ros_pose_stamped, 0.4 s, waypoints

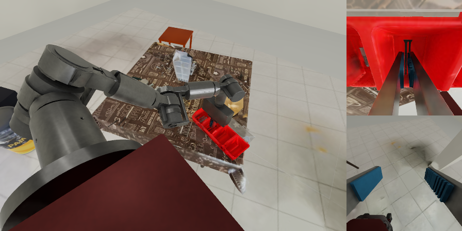R 518 -380 92, 73 -2 -68, -2 -100 0, 74. L 485 327 31, 1 -1 -100, -1 -100 1, 6. Base. Head 52 53. Camera 27 64 747, 37 48 -79, 80 -61 0
right_pose: {position: {x: 0.5185, y: -0.3803, z: 0.0920}, orientation: {x: 0.917, y: -0.011, z: 0.398, w: 0.005}}
right_gripper: {position: 0.0740}
left_pose: {position: {x: 0.4848, y: 0.3268, z: 0.0314}, orientation: {x: 1.000, y: -0.007, z: 0.006, w: 0.003}}
left_gripper: {position: 0.0056}
base: {forward: 0.0000, left: 0.0000, turn_left: 0.000}
head: {pan: 0.915, tilt: 0.918}

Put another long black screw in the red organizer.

right_pose: {position: {x: 0.5185, y: -0.3805, z: 0.0921}, orientation: {x: 0.917, y: -0.011, z: 0.398, w: 0.004}}
left_pose: {position: {x: 0.4857, y: 0.3276, z: 0.0291}, orientation: {x: 1.000, y: -0.011, z: 0.005, w: 0.001}}
left_gripper: {position: 0.0157}
head: {pan: 0.913, tilt: 0.919}
